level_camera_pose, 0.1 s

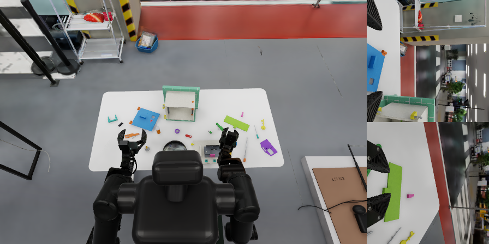R 284 1159 589, 33 38 86, 93 1 -36, 36. L -290 1075 568, 1 15 99, 100 0 0, 94. Camera 1256, -1 87 49, 100 1 0
R571790397533538586593501464036 L428769392501515599600500500094

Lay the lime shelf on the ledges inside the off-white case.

R573793400536541584592500460035
